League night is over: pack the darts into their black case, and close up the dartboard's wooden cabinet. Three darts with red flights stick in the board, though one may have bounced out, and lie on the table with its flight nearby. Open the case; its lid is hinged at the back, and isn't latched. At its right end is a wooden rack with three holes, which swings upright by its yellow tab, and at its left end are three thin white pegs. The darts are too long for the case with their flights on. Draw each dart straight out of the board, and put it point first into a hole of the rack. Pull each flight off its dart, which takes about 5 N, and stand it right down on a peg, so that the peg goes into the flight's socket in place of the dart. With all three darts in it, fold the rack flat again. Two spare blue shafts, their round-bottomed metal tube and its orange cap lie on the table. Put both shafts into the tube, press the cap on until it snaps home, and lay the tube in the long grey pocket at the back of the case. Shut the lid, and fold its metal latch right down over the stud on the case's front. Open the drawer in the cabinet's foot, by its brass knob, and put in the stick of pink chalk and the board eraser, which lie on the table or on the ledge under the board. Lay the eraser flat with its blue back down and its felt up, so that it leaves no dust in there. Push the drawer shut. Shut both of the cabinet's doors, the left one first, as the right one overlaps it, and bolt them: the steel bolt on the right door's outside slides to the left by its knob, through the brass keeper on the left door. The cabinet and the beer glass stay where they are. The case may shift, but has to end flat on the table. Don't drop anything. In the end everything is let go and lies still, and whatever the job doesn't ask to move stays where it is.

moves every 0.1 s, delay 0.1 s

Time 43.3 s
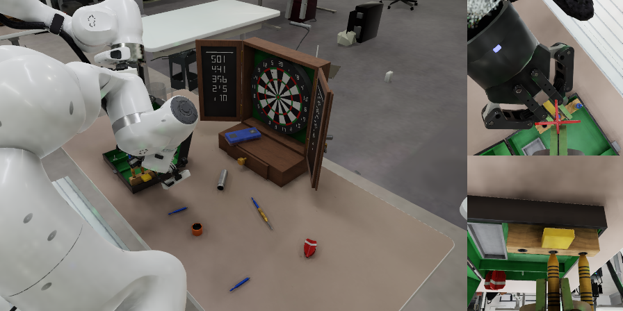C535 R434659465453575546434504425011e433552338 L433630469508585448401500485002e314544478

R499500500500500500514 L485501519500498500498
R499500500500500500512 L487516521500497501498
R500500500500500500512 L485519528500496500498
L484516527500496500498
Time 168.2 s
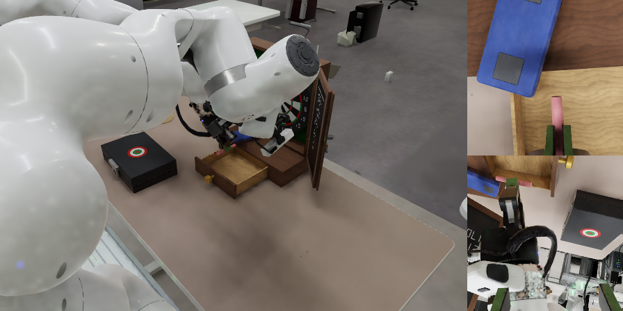C535 R496608439463569563432526431072e453543302 L497658483525594522567500426009e372552487

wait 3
L498511500
L497521499
L499531498
L502531499
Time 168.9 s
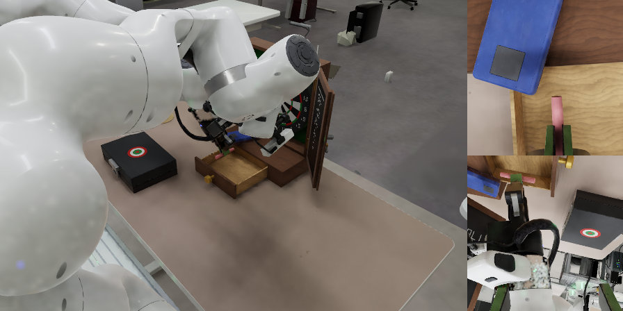C535 R496608439463569563432526431072e453543302 L496663483524594523567500426009e373553487

L502524501
L501516500
L501506500500500500514
L501502499500500500512
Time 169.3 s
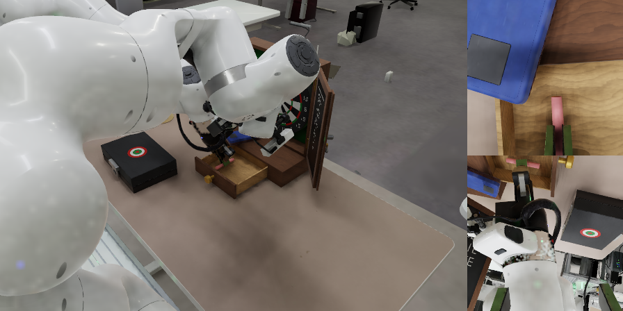C535 R496608439463569563432526431072e453543302 L496672483525594523567500426009e377556490

L502501499500500500512
hold
L501477499
L501453500
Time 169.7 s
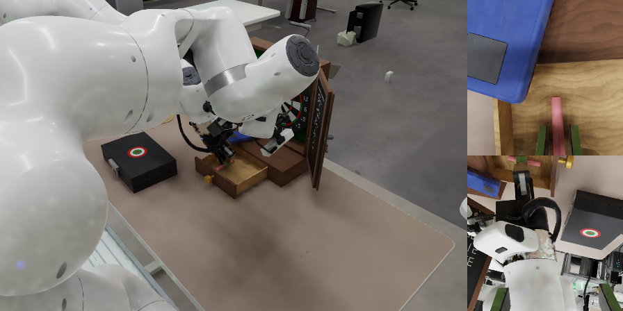C535 R496608439463569563432526431072e453543302 L496671483525594523567500426021e376555489

L498442508501505498540
L495453514502509497540
L495478520502512495540
L497490519502512495539
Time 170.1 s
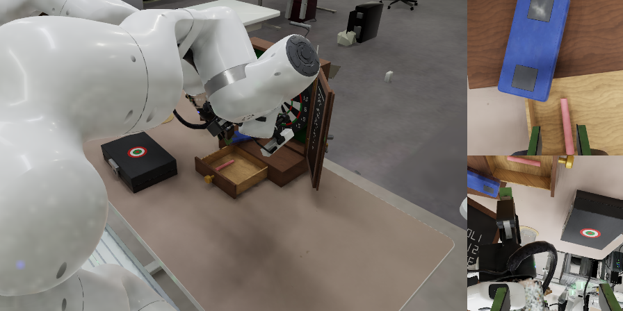C535 R496608439463569563432526431072e453543302 L496651488531592523560500420037e367548482

L497495513502510496531
L498496508501506497522
L500497508501505497513
L500500507501506498505
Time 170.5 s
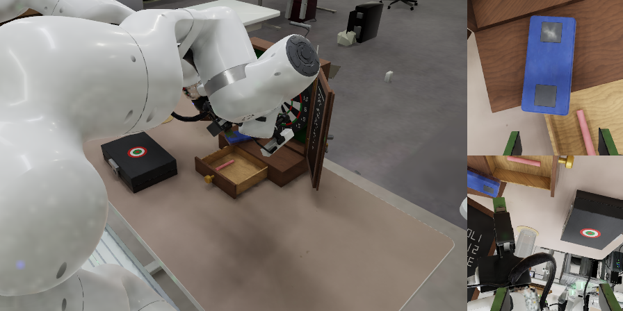C535 R496608439463569563432526431072e453543302 L496648493539590522550500413070e362546481

L501500509501506498500
L501499507501505498500
L501500505501504498500
L501500507501504498500
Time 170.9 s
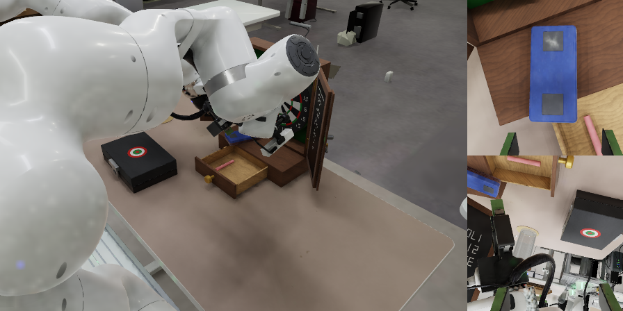C535 R496608439463569563432526431072e453543302 L496648497543588520543500410072e362546481

L501500508501505498500
L500500504500503498500
hold
hold
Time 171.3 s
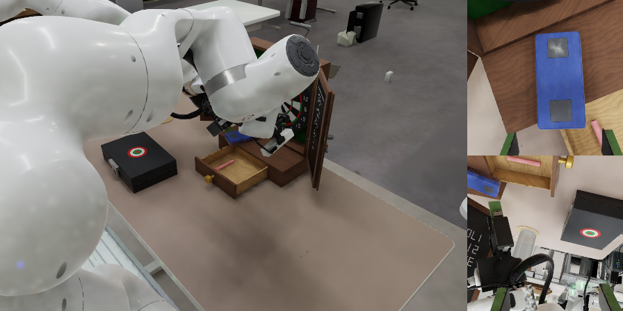C535 R496608439463569563432526431072e453543302 L497648499546587519539500408072e361546482

hold
hold
hold
hold
hold
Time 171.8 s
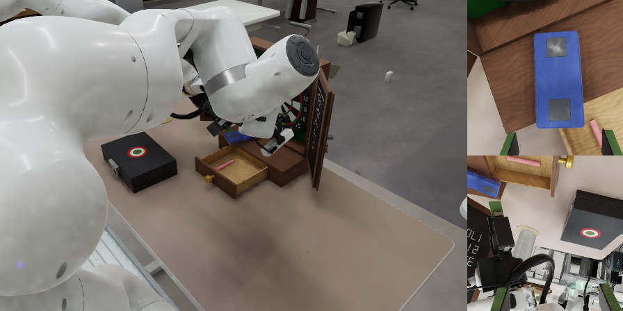C535 R496608439463569563432526431072e453543302 L496648499546587519539500408072e362547482

L509510503
R500500501 L517520506
L521527507
L518526507
L512516504
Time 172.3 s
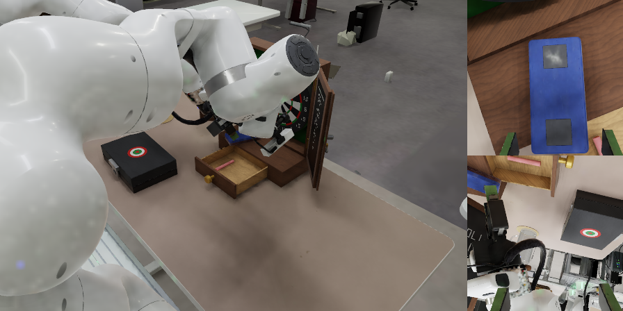C535 R496608439463569563432526431072e453543302 L502656501546587518539499408072e368551489

L509512503
L506508503
L505506502
L503503500500501500460
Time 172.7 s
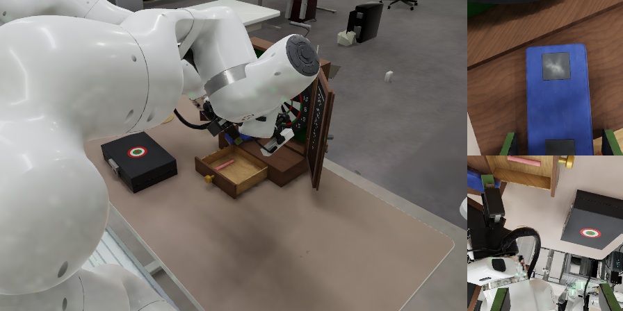C535 R496608439463569563432526431072e453543302 L504661502546587519539500408072e372553492

L503502500500501500460
L502502501500500500460
L501502500500500500460
L501502500500500500460
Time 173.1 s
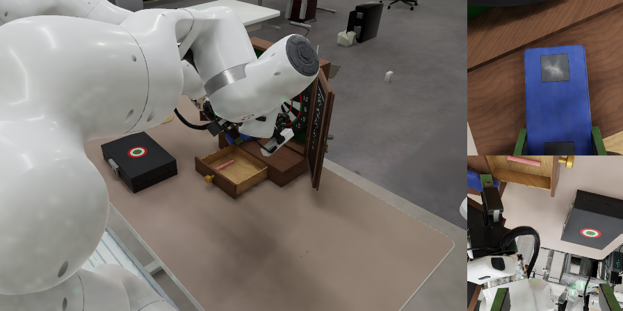C535 R496608440463569563432526431072e453543302 L505661502546587519538500408052e373554492

L501502500500500500460
L500487498500500500460
L499473496500500500460
L498474497
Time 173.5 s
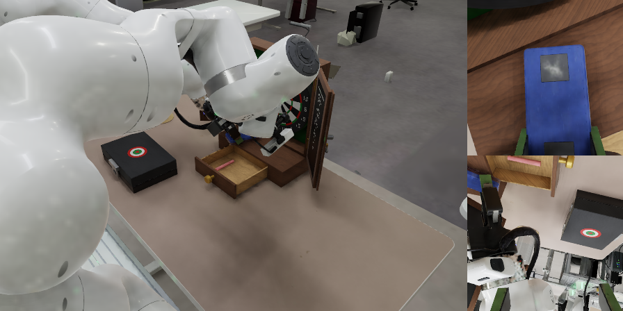C535 R496608440463569563432526431072e453543302 L505658501546587518538499408051e372553491

L490481488497498501490
L486488476492496501490
L487484479493497501490
L488484484491494501490
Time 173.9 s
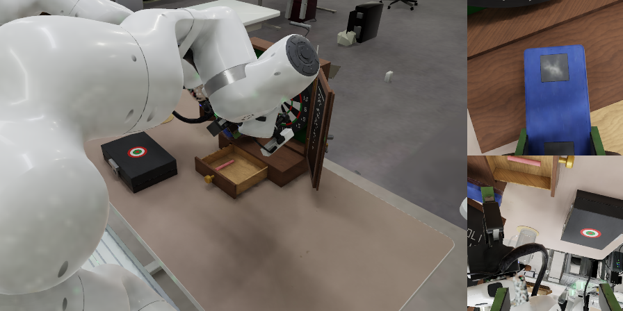C535 R496608440463569563432526431072e453543302 L502651495545588515542494409051e367549486

L490490487485492502490
L490491488482492502490
L490488487483491502490
L490488487484491501490
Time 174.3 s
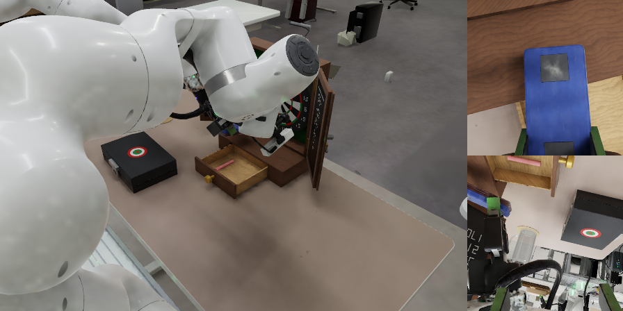C535 R496608440463569563432526431072e453543302 L498646489541591498555474420051e362546482

L490488488484491501490
L490489490483491501490
L491488489483492502490
L491488489483492502490
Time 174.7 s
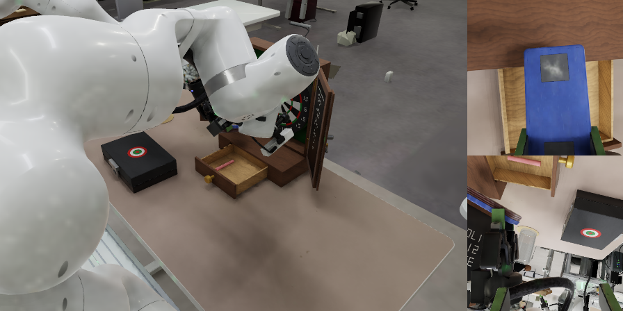C535 R496608440463569563432526431072e453543302 L495642485541590484565459436051e359545478

L491487490484491501490
L491488490484491501490
L490488490484491501490
L490488492483492501490
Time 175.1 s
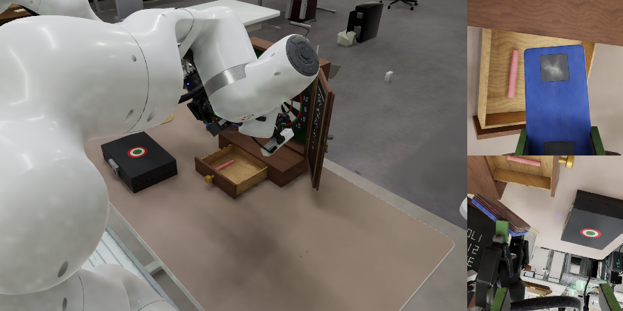C535 R496608440463569563432526431072e453543302 L491638480542585467573447457051e356544474

L490487493483491501490
L490488492484491501490
L491487491484491501490
L490487491484491501490
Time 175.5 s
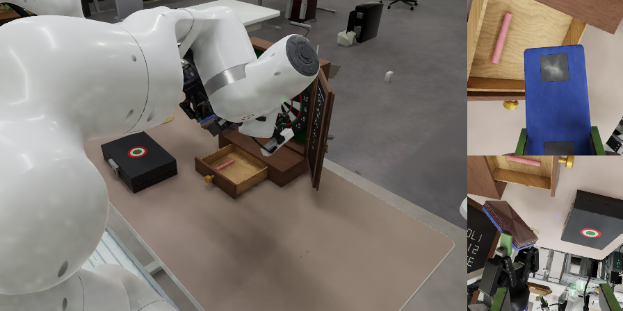C535 R496608440463569563432526431072e453543302 L488633477546576453579441482051e353543470

L491487493484491501490
L491487493484491501490
L491487492483491501490
R496502508 L491486492483490501490
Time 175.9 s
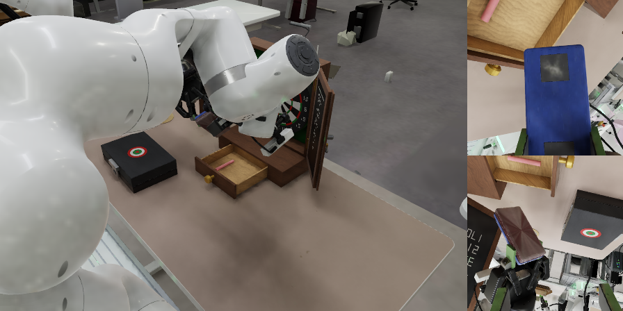C535 R496608440463569563432526431072e453542302 L485628474551564442581442508051e350542466

R493504517 L491486492484490501490e491500481
R491506523 L491486492484491501490
R492506523 L492486493484491502490
R492505521 L493487493484491501490
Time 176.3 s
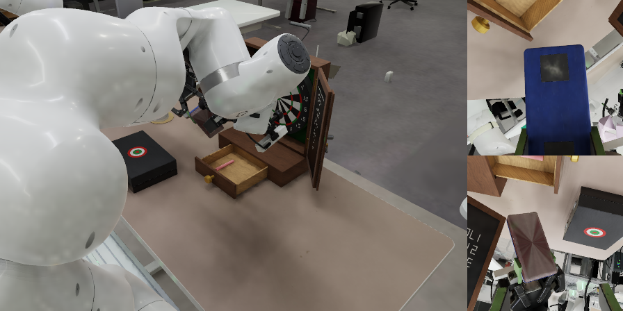C535 R493610446463569562432526431072e456541306 L481622471558549436580450534051e346542460

R492505520 L495486493485491501490
R495503513 L496491495491494500490
R497502510 L498492496493495500490
R496501510 L499492495491495501490
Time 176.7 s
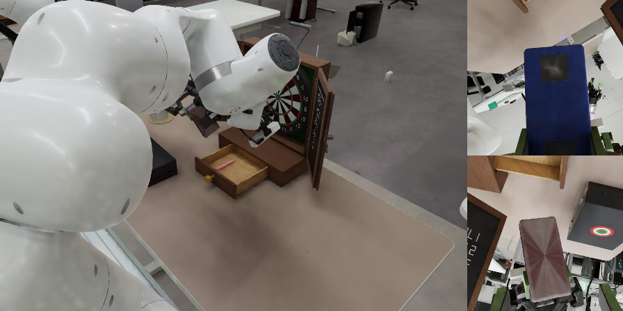C535 R490612453463569562432526431072e459541311 L480618468565538434576459551051e343542457

R495503512 L498493495491495501490
R496503510 L499493496494496500490
R499501504 L499495498497498499490
L500496497495497500490
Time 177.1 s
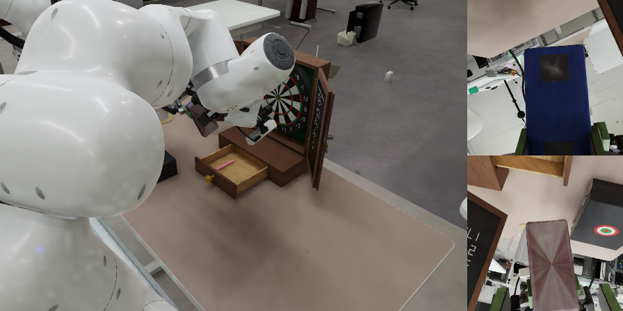C535 R489613457463569562432526431072e460540314 L480615467568532434573465559051e342542455

L502495497493496501490
L504495495493495500490
L504494495493495500490
L502497497495496500490
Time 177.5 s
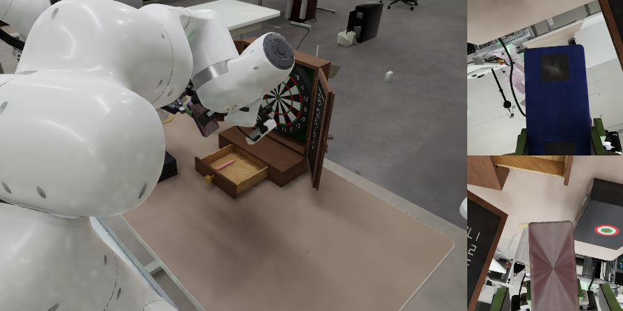C535 R489613457463569562432526431072e461540314 L481614465572526435570473566051e341542455

L500498498
hold
hold
hold
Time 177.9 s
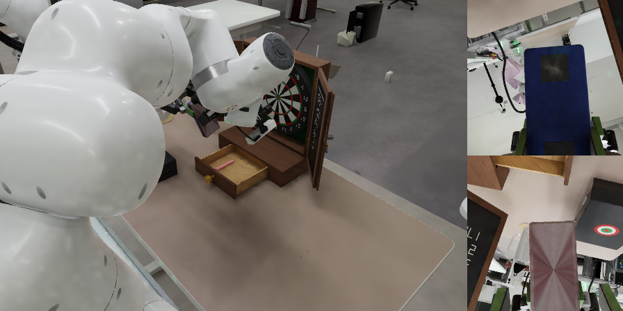C535 R489613457463569563432526431072e461540314 L481613465573524436568475568051e341543454

hold
hold
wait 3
R496510507499501500500
R493517513
